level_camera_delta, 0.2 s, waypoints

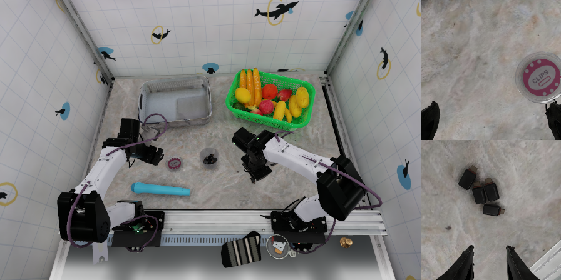R 119 887 341, 0 100 -1, 51 0 -86, 27. L -286 873 436, 17 91 36, 91 0 -42, 92. Camera 971, -5 87 49, 100 5 0

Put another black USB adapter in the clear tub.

R501501501500496500502 L500500500500500500501
